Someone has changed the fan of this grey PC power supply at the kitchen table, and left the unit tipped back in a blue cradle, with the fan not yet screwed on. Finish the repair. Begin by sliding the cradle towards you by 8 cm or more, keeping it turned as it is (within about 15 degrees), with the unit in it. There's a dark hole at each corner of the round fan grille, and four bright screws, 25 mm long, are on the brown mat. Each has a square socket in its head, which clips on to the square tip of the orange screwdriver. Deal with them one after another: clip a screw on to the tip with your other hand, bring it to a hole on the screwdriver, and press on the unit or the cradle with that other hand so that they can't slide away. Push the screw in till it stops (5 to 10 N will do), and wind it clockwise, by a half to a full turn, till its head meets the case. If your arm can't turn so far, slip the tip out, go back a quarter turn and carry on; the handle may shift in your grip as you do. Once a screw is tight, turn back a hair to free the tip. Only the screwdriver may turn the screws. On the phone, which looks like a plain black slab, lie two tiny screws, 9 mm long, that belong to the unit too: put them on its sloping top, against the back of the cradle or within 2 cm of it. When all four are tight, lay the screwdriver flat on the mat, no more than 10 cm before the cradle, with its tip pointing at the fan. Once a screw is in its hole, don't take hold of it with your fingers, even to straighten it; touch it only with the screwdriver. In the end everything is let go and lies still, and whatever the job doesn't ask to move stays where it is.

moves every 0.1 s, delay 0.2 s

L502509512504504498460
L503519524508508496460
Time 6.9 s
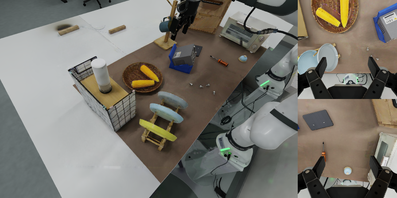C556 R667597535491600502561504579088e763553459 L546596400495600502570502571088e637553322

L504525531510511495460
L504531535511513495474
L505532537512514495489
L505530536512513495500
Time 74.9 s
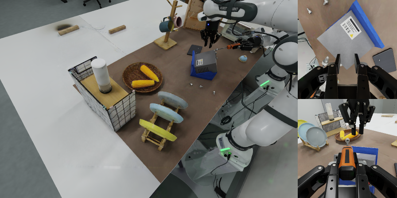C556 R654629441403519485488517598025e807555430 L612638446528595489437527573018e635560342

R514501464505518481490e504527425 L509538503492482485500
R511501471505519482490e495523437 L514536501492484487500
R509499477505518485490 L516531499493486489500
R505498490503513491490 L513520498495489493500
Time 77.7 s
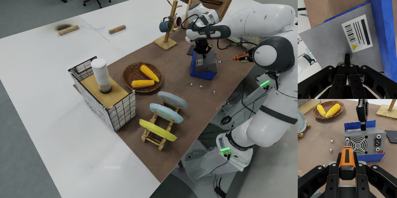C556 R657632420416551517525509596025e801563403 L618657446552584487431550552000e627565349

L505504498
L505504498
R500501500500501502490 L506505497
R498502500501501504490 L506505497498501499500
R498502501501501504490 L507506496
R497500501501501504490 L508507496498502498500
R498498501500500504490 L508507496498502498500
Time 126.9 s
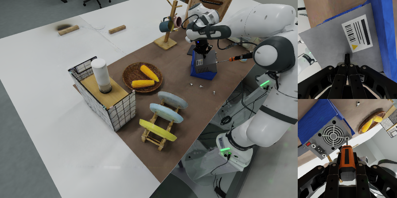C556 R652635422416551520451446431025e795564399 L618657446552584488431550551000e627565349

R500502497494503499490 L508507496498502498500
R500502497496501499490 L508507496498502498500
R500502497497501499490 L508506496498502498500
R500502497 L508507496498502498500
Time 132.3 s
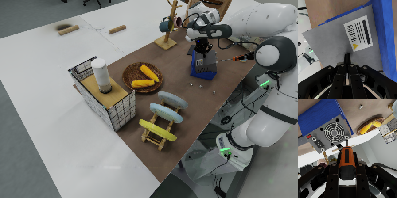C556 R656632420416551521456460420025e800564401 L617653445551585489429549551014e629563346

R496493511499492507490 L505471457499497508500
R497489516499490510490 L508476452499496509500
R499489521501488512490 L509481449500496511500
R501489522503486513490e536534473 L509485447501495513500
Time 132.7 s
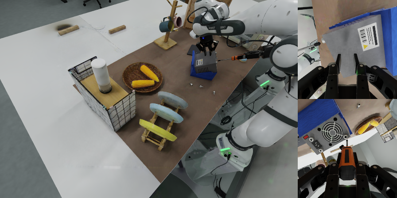C556 R653632423413548515461454420025e801565401 L619645437547588490425545548030e636558337

R502490523504486513490e532538468 L509489447501495513500
R502490526503487514490 L510492446502495513500
R501489530502488515490 L510495445502495514500
R500489531502489514490 L509497448502496513500
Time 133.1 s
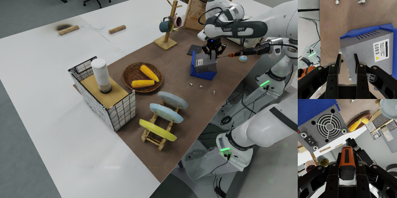C556 R651631428408538501479450416025e805569397 L623643424539592493419538544030e647552323

R498489534503488515490 L509502449501496514500
R496489534502487516490 L509507451501495514500
R496489531502489515490 L507508459501496513500
R495490532502489515490 L507515463502496514500
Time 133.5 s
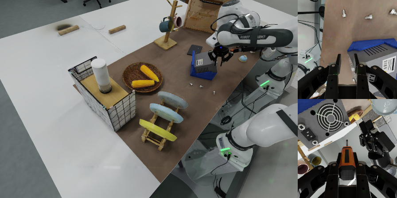C556 R650630437404526487497447415025e804574391 L627645410530595495413530540030e658551309

R493492531501488515490 L505520466502496514500
R492494528501489513490e454464532 L504521470502496513500
R491497530500489512490e449457546 L503525472501496513500
R489499528500488512490 L503527476501496513500
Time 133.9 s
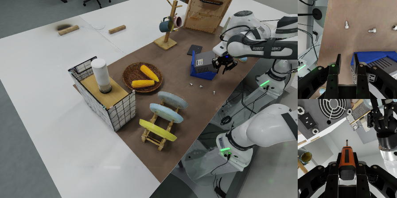C556 R649627446404512474516448416025e792569393 L631654399520598497408520535030e667553298

R488500527500488512490 L502527479501497513500
R488500522500491510490 L501518485501498510500
R487497519500493509490 L500514489502498509500
R488496514500493508490 L500509492502498508500
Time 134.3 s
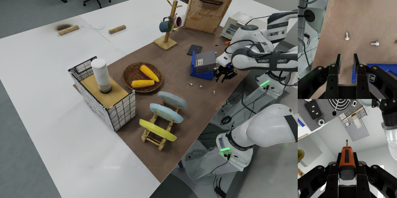C556 R648627453406503465528449419025e781561403 L632664392512599498406512532030e672555293

R490496511501493507490 L501508494502499507500
R491496510501494507490 L502506496501499506500
R492496509501495506490 L503503498501500505500
R493497507501495506490 L503501500502500505500
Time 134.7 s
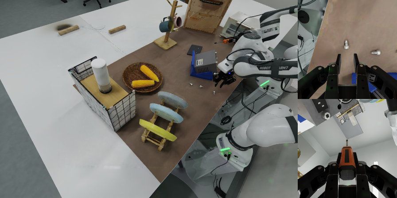C556 R646627458409497459536449422025e773555416 L632670388506600498405506529030e675556290

R494497506502496505490e491491537 L503499502502500504500
R494497505502496505490 L503499502502500504500
R494497505502496505490 L504498502501500503500
R495498503502496505490 L504498503501500503500
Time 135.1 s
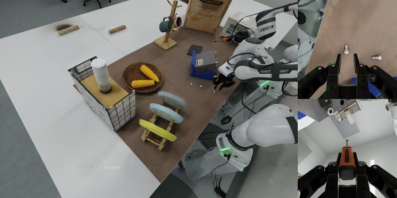C556 R646627460410494457540450423025e771553423 L632673387503600499404503528030e676557289

R495498502502497504490 L504495505
R496498501502498503490 L504493506
R497498499502498503490 L503491507
R498497498502498502490 L503490507
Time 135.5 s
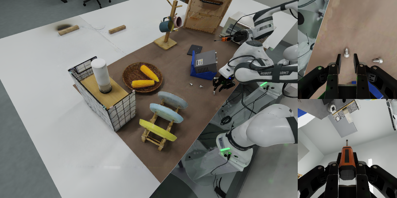C556 R645627461411492456542451424025e769552429 L632675386501600498404502527030e677557289

R498498498502498502490 L503490508
R499498499 L503490508
L503491507
L503492506
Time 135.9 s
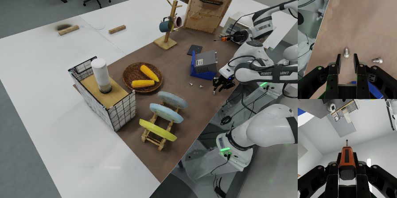C556 R644626461412492454544452424025e769551431 L632675386500600499404501528030e677558288

L502494505
L502497502
L502499500
L502500499
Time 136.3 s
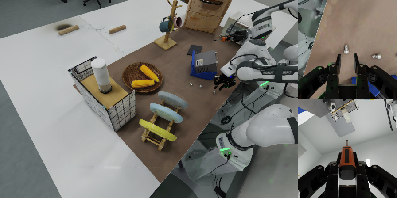C556 R644626461412491454545453424025e769551432 L633672388499600501404499528030e678558287

L501501498
hold
hold
hold
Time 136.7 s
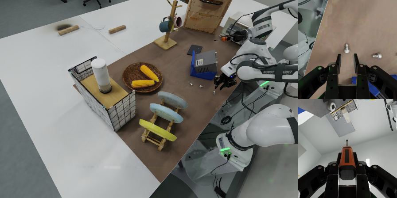C556 R644626461412491454545453424025e769551432 L633672387500600500404500528030e678558287

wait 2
R500500500519502509490 L499513501
R500500500537504519490 L499525501
R500500500550505526490 L498536501
R500500499556506529490 L497544501
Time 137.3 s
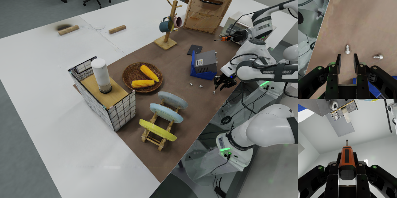C556 R644626461412491454546467418025e769551432 L634674387501600499404501528030e677557289

R499501498559506531490 L497537500
R499501497561506531490e499501494 L497527499
R499500498561507532490e499501493 L496518499
R499500498562507532490 L495512500502501502500
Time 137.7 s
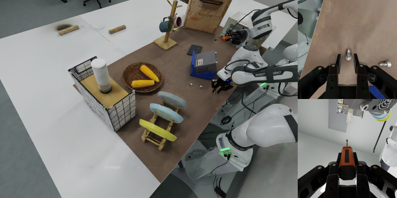C556 R645626461412491453539541418025e768551432 L635684388502600498404503528030e673555296

R498500498562507532490 L495511499503501502500
R498500499561507532490 L495511498503501502500
R498499499561507532490 L495509497502501502470
R498499499561508532490 L495507497502501502470
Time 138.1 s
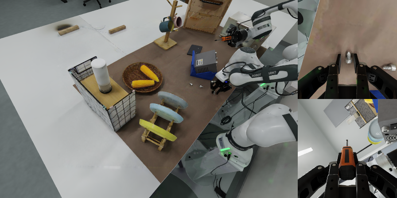C556 R645626461412491453516586452025e767552431 L635686388502600498404503528030e672554299

R498499499562508532490e499503486 L495505498502501502472
R498500499562508532490e499503485 L496506497502501502486
R498500499562508533490 L496506497502501502486
R498500499562508533490 L496506497502501502486
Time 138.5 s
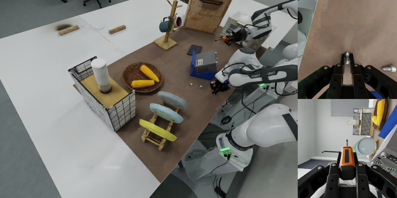C556 R645626461412491453483598512025e766552430 L634687388502600498404503528014e671554300

R499501498548509527490 L496491497501502502490
R499502498535510522490 L496476498500503502490
R500503497522509515490 L496471498500503502490
R501505498513507509490 L493460506500507502490
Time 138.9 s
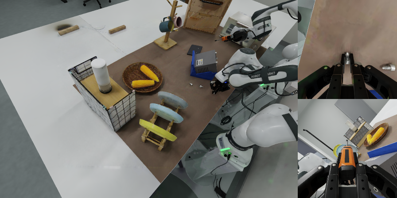C556 R644626461412489454460570559025e766552429 L634686389502600499404502527014e672554299

R502504499507505505490e501502492 L490454513500510502490
R502503500504504502490e501501493 L487451517499512502490
R501502500503503501490 L485451521498514502490
R501501500502503501490 L484452523498516502490
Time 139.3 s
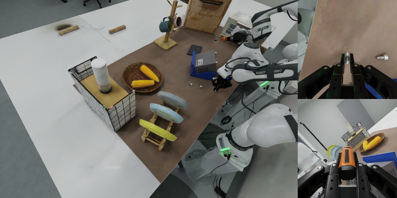C556 R644626460411487456458562567025e765552428 L633677392500600500406500533014e675555296

L484453525497517501490
R501501498 L486464519497513501490
R501501498 L486465521497513500490
L485465523496514500490
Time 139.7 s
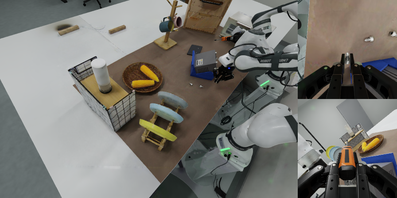C556 R644626460411486458458560568025e766553427 L630663400498600500411498546014e675555297

L483461527496516500490
R499501501 L485468522496513500490
R499501502 L484468524496513500490
R499501501 L482467526496514501490
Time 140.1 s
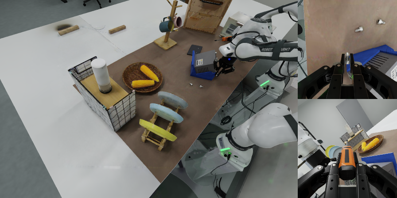C556 R645626460410487458459559569025e766553426 L628655407497600499417498556014e672554300

L481464530496516501490
L483470524496513501490
L482470526496513500490
L480470528496514501490
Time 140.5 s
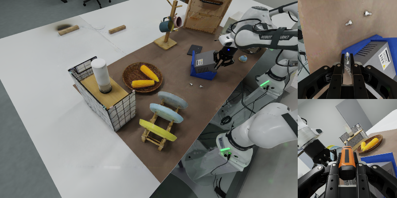C556 R645627460410487458459559569025e766553426 L625647414495600499425497566014e668553305

L478467533496516501490
L481473527496513501490
L481473529496513501490
L480474531496514501490
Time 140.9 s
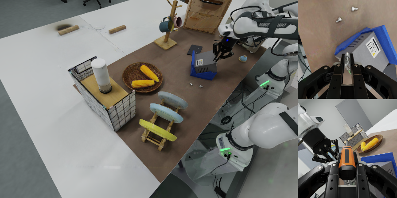C556 R645627460410487458459559569025e766553426 L621640423494600498433497575014e663552311

L478472534496515501490
L480475529496512501490
L481478527496511501490
L482481524496510501490
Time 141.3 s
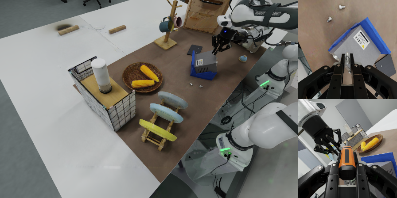C556 R645627460410487458459560569025e766553426 L618633431493600498443498582014e657551318

L483482522496510501490
L484484519497508501490
L484485515497507501490
L485487512497506501490
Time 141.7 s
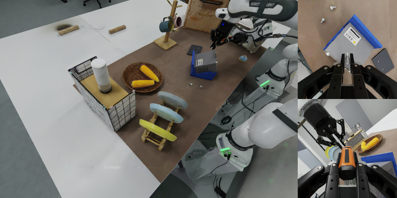C556 R645627460410487458459560569025e766553426 L616630438493600497450499586014e651552324

L486488509497506502490
L487489508497505502490
L488489507497505502490
L488489507497505502490
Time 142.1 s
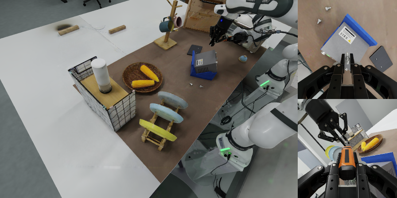C556 R644627460410487458459560569025e766553426 L614628442493600497453499588014e648553327

L489490505498504502490
L489492503496524501490
Re501499505 L490493501494543500490
Re501499505 L491494499493558499490
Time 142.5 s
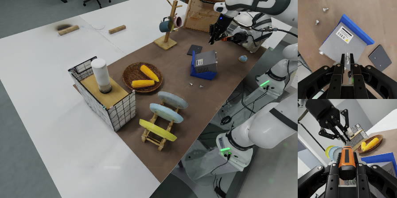C556 R644627460410487458459560569025e766553427 L613627444492600497459500591014e647553329

L491494498492564499490
L491494498492567499490
L492494498492568498490
L492494498492569498490
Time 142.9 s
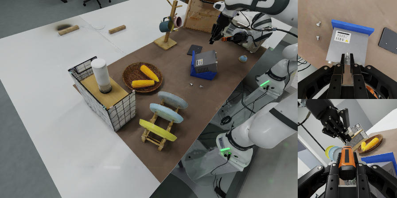C556 R644627460410487458459561568025e766553427 L613626444492600497519505598014e647553329

L492494498492569498490
L493494498492569498490
L493494498492569497490
L493494498492569497490
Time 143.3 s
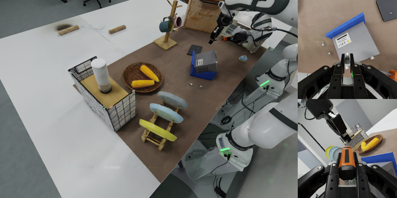C556 R644627460410487458459561568025e766552427 L613626444491600496578509562014e647553329

L493495498492569497490
L493495498494549498490
L494495498496528498490
L494495498497513499490
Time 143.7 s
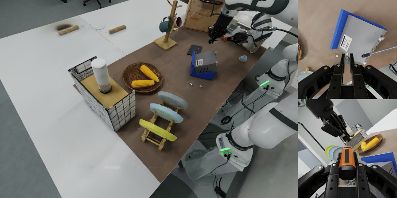C556 R644627460410487458459560569025e767552427 L613626444490599497600510498014e646553329

L495495498498507499490
L495495498498504499490
L495495497498503499490
L495496498
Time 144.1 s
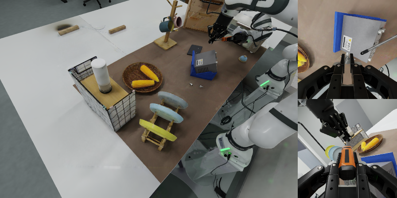C556 R644627460410487458459560569025e767552428 L612626444490599497599509491014e646553330

L496497499
L498499500
hold
hold
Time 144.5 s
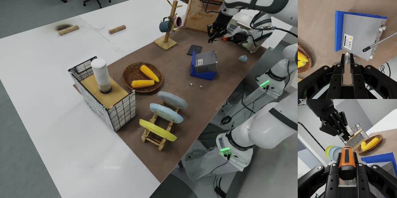C556 R644627460410487458459560569025e767552428 L611625444491600496599508489014e646554330

hold
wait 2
R500500501498500499490 L501500499502480502490
R500500501496499498490 L501500499503461503490
R500500500490498495490 L501500499505445503490
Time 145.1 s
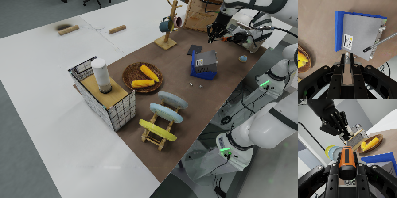C556 R644627460410487458459560569025e767552428 L611625444492600495599508492014e645554330

R500500500484498492490 L501500499505438504490
R499500500486498493490 L500500500506435504490
R499499499491499495490 L500500500506433505490
R499499499495499497490 L500500500506433505490
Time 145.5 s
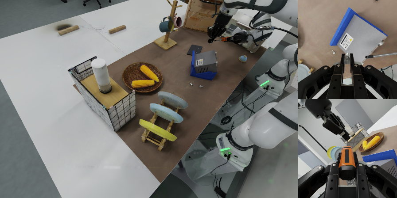C556 R645627460410487458461568562025e767552429 L611625444492600495588509547014e645554330

R499499500496499497490 L500500500506432505490
R499499500497499498490 L499500500506432505490
R500498500497499498490 L498500500506432506490
L497499500506432506490
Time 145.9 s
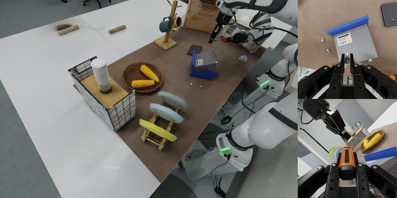C556 R644627460410487458462570560025e767552429 L612625444493600495539508592014e645554330

L497499500506432506490
L498500500505445505490
L498500500504459504490
L498500500502475504490
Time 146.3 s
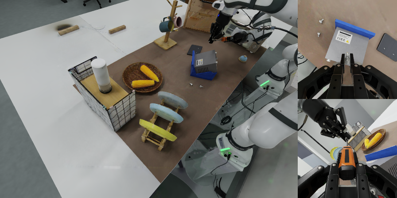C556 R644627460410487457462572558025e767552429 L612625444493600495471503596014e645554330

L498500500501485503490
L498500500501491503490
L498500500501494503490
L497500500501496503490
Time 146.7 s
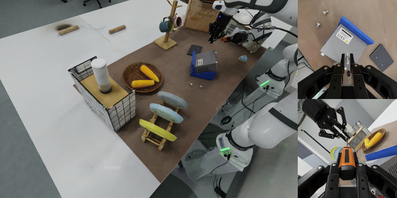C556 R644627460410487457462572558025e767552429 L612625444493600495458502591014e645554330

L497500500501497503490
L498500500501498502490
hold
hold
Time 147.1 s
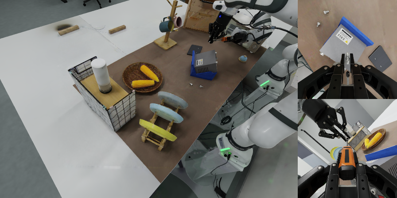C556 R644627460410488457462572559025e767552429 L612625444492600495455501589014e645554330

hold
hold
hold
hold
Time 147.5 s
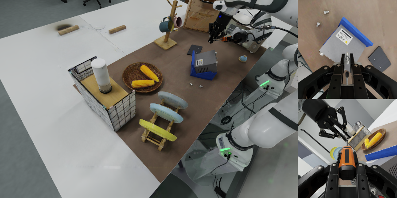C556 R644627460410488457462572559025e767552428 L612625444491599495455501589014e646554330

hold
L500501498
L500501498
hold
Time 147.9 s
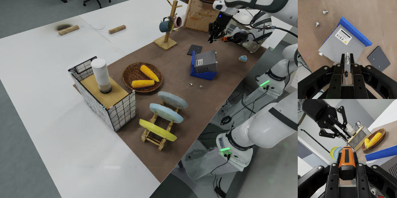C556 R644627460410488457462572559025e767552428 L611625444491600496455500589014e646554330

hold
hold
hold
hold
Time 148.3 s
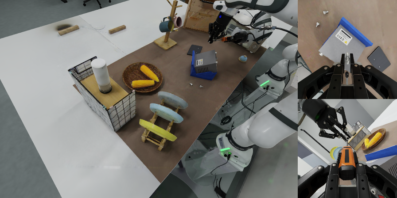C556 R644627460410488457462572559025e767552428 L612625444491599496455500589014e646554330

hold
L504500502
L507501504
L508501505
L510501506
L511501507
L511501508
L510501507
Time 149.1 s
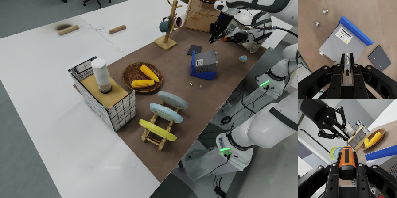C556 R644627460410488457462572559025e767552428 L614625444491599496456500590014e646554330

L508501507
L506501507
L505501506
L503501506
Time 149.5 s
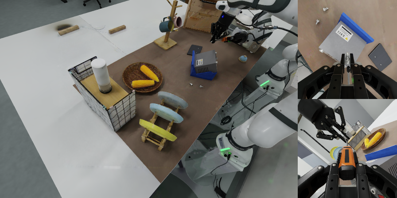C556 R644627460410488457462572559025e767552428 L616625445491599496456500590014e647554330

L503501506
L502501506
L502501506
L502501506
L501501505
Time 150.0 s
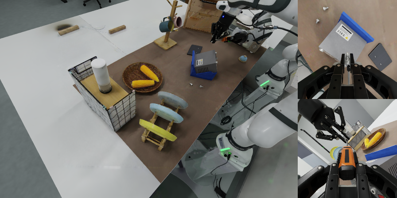C556 R644627460410488457462572559025e767552428 L616625445491599496455500590014e647554330

L500500505
L499499504
L499498503
hold
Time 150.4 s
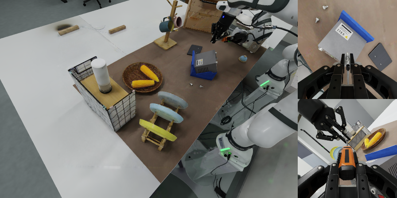C556 R644627460410488457462572559025e767552428 L617626446491599496455500589014e646554331

hold
L501499497
L501500497
L500500496
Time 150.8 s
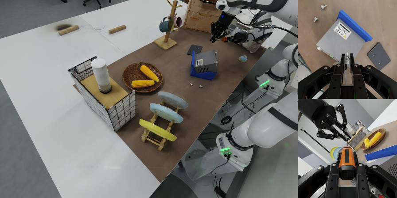C556 R644627460410488457462572559025e767552428 L616626447491600496455499589014e646554332

L500500496
L500500497
L500500497
L500499498
hold
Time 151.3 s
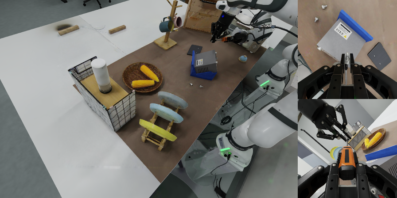C556 R644627460410488457462572558025e767552428 L617626447491600496455500589014e646554332

hold
hold
L501499499
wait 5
L501501499
L502501500
L502501500
L502501500
L502501500
L502502501
L502502501
L503502501
